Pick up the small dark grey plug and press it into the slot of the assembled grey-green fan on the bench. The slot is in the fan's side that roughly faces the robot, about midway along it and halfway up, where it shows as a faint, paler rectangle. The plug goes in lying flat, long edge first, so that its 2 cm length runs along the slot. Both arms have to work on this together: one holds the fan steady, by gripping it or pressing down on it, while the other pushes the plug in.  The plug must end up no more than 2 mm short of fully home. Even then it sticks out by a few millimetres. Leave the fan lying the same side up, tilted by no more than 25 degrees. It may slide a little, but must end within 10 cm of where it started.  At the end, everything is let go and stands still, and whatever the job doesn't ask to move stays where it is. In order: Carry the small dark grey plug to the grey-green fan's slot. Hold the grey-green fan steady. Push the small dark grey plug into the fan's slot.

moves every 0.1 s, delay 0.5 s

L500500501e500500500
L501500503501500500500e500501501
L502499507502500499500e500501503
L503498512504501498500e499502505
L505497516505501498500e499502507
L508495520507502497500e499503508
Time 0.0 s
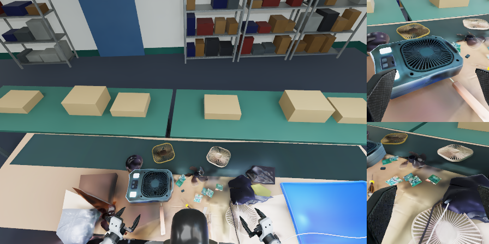C547 R571721310460526588591503541083e559725241 L435721314538525589592497461082e448731248

L510494523508502496500e499503510
L512493526508503495500e498504511
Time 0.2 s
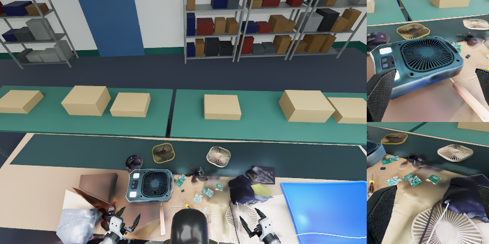C547 R571721310460526588591503541083e559725241 L435721314538525589592497462082e448731249

L514492529509503494500e498504513
L517490531509503493500e498504514
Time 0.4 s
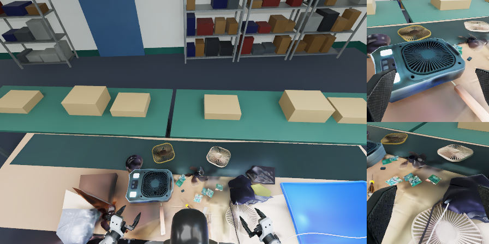C547 R571721310460526588591503541083e559725241 L435721317538523590592496462082e448731250

L519488533510502492500e499504515
L521487534510502491500e499504517
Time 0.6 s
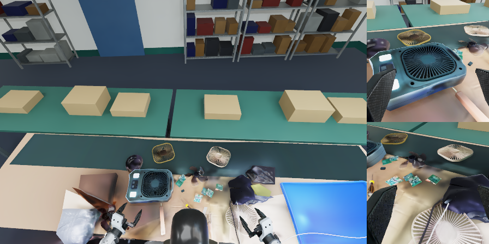C547 R571721310460526588591503541083e559725241 L436721320538519590592496462082e448732251

L524486535510502490500e500504518
L526485536509502488500e500503519
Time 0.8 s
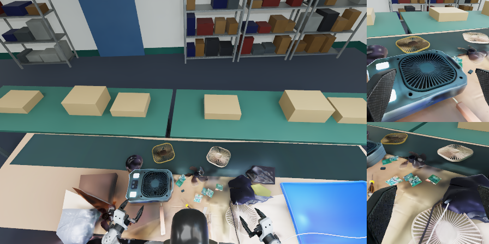C547 R571721310460526588591503541083e559725241 L438720324540514591592495461082e448732253

L529484535508502487500e500503520
L531484535507502486500e500502521
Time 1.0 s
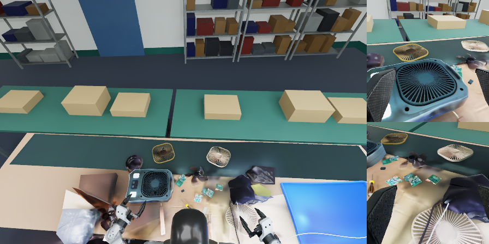C547 R571721310460526588591503541083e559725241 L441718330541508591591493460082e448733256

L534484534505502485500e501502522
L536485532503502485500e501501522
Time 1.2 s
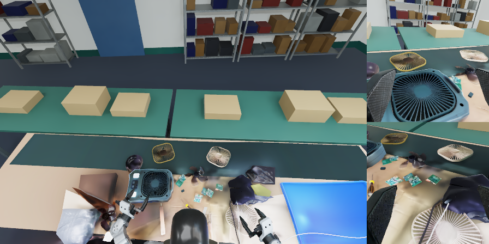C547 R571721310460526588591503541083e559725241 L444716336541500591591490459082e448734259

L538487530500502484500e502500523
L540490529498502485500e502499523
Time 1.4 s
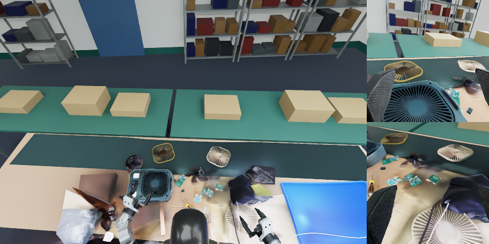C547 R571721310460526588591503541083e559725241 L448714342540493591590485459082e448735262

L542494527496502485500e502498523
L544498524493502486500e503498523
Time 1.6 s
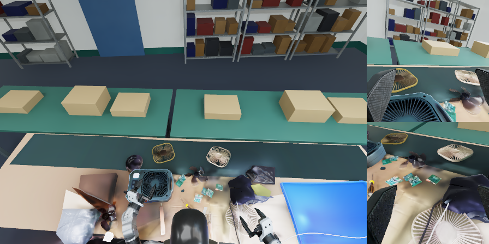C547 R571721310460526588591503541083e559725241 L454712350539486591588478459082e449735267

L545502521491502487500e504497523
L546506518488502489500e504496523
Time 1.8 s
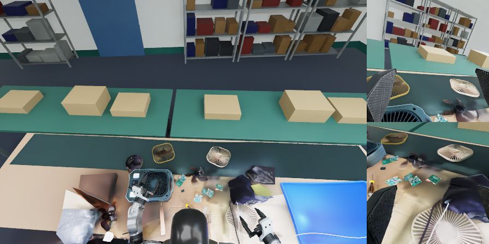C547 R571721310460526588591503541083e559725241 L458710354538484591587472459082e449735270

L547511514486502491500e504495522
L547516511484502494500e504494522
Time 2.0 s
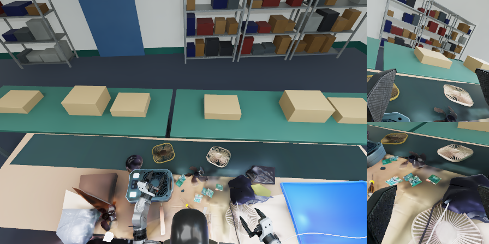C547 R571721310460526588591503541083e559725241 L465709359537482591584464459082e449735273

L546521506483501496500e504494521
L543525502481501499500e504493521
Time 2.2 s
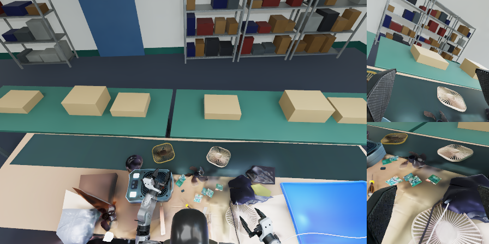C547 R571721310460526588591503541083e559725241 L472710363535485592581455461082e450735277

L540529498480500502500e505492520
L536531495480500505500e505492520
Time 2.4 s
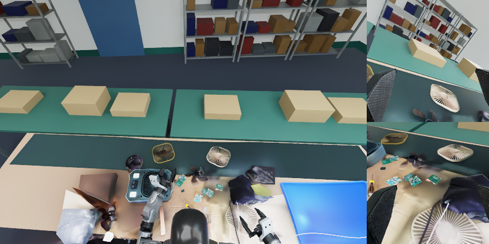C547 R571721310460526588591503541083e559725241 L479712366535490593578448465082e451734281

L531533491481499507500e505492518
L524534488481498510500e504491517
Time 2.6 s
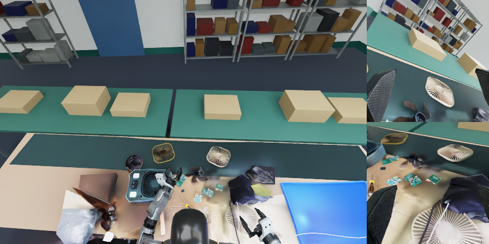C547 R571721310460526588591503541083e559725241 L487715368535499594576442471082e451733285

L518535486482497512500e504491517
L513534484483496514500e504491516
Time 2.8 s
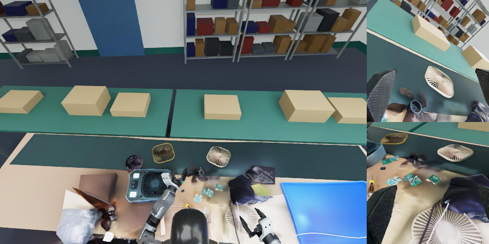C547 R571721310460526588591503541083e559725241 L493721368535511593577440478082e452732288

L507532483484496515500e505491515
L501529483485495515500e504491514
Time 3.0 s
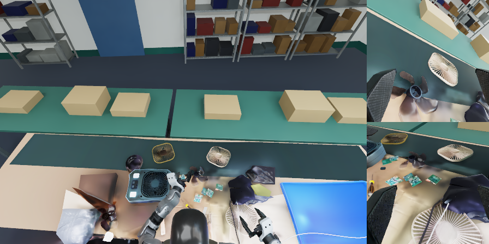C547 R571721310460526588591503541083e559725241 L499727367533524591580441486082e453731291

L496526484487495516500e504491512
L492523485488494516500e504491512
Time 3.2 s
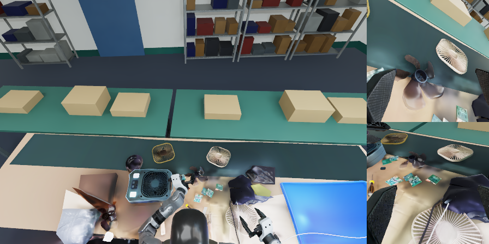C547 R571721310460526588591503541083e559725241 L503736364528540587585447496082e454729294

L489519486490495516500e503492511
L487515487492495515500e503492510
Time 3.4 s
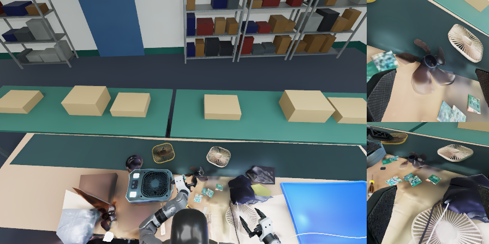C547 R571721310460526588591503541083e559725241 L504742360521551583590456504082e454728297

L486511489494495514500e502493509
L488507492495495513500e503493508
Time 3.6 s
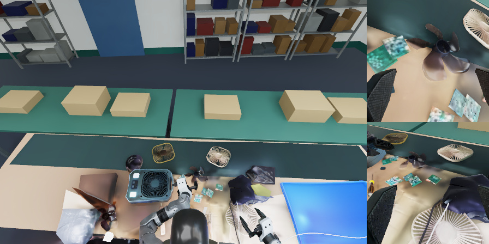C547 R571721310460526588591503541083e559725241 L504747358516558580593463509082e455727298

L489504494496495511500e503494507
L490502496497496509500e503495506
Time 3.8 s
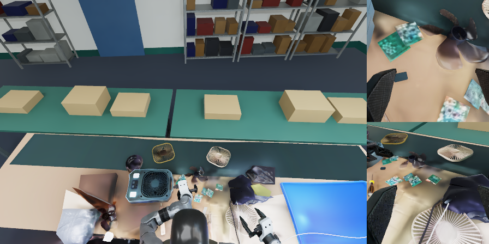C547 R571721310460526588591503541083e559725241 L502752355506565575596474514082e455725300

L494499498499498506500e502495505
L498496501501499503500e502496504
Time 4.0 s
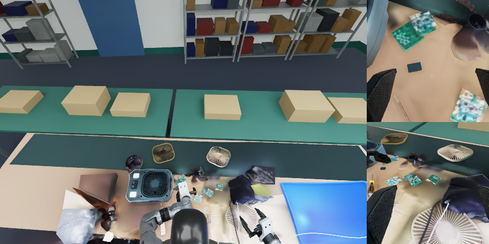C547 R571721310460526588591503541083e559725241 L499755352498570572597485518082e456724301

L500494504e501497504
L502493505
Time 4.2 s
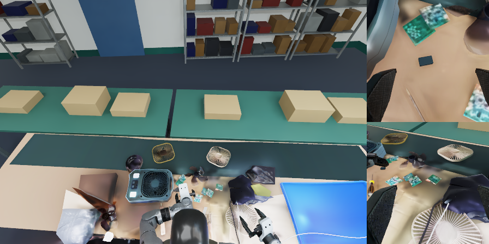C547 R571721310460526588591503541083e559725241 L496758350490572569598494521082e456723302

L502492506
L502492506
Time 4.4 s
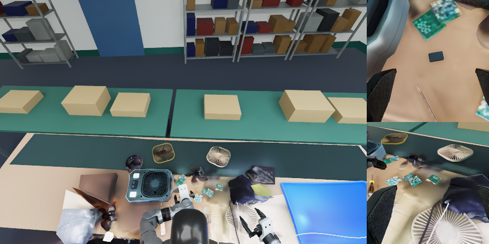C547 R571721310460526588591503541083e559725241 L494759348484573567597500523082e456723303

L502492506
L502494504
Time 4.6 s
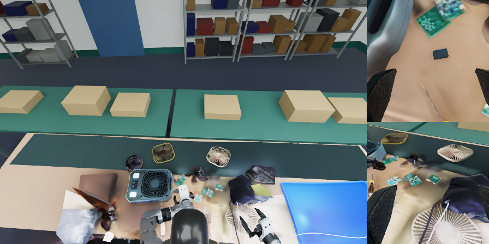C547 R571721310460526588591503541083e559725241 L493760348482573566597502523082e456723303

L502496503
L501497502
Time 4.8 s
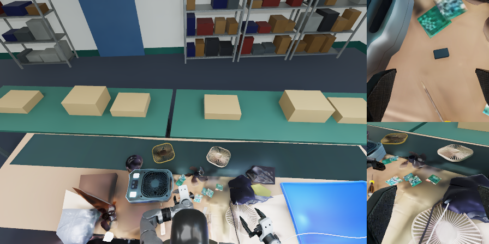C547 R571721310460526588591503541083e559725241 L493760348482573566597503524082e456723303

L501498501
hold
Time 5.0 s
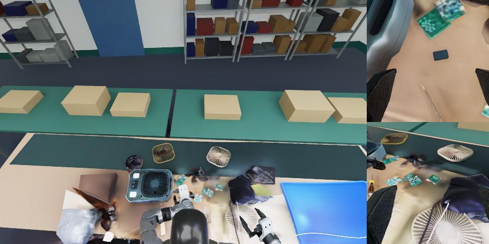C547 R571721310460526588591503541083e559725241 L493759348482572567597502524082e456722303

hold
L502505504500497500460
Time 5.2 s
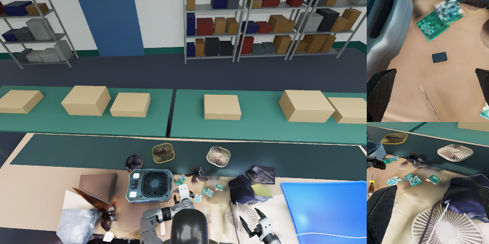C547 R571721310460526588591503541083e559725241 L494758349482572567597502524082e456722303

L502510508500493500460
L500513510500491501460
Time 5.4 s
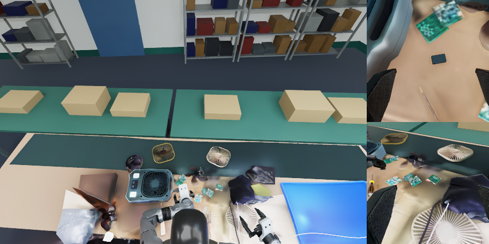C547 R571721310460526588591503541083e559725241 L494758349482572567597501524082e456722304

L497512510501491501477
L497511508501493501489
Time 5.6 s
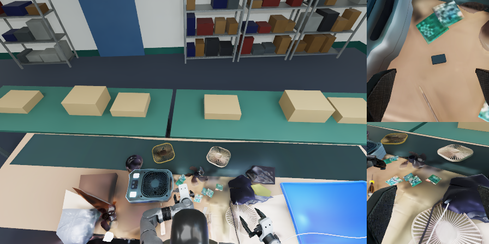C547 R571721310460526588591503541083e559725241 L494758349482572567597501524082e457722304

L497507506501495501500
L497507504500495501500
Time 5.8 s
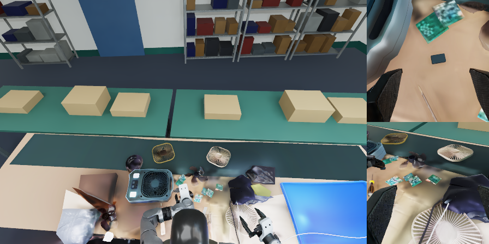C547 R571721310460526588591503541083e559725241 L494759349481572567597501526060e458722304

L498506503500496501500
L499506502501495500500
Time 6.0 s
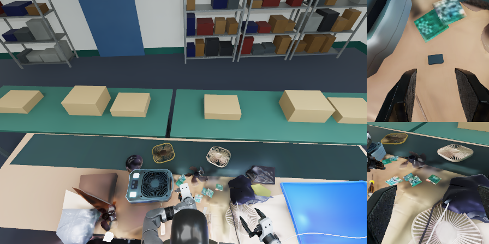C547 R571721310460526588591503541083e559725241 L495761351478572565595501531034e461723304

L498506502501495501500
L499504502501497501500
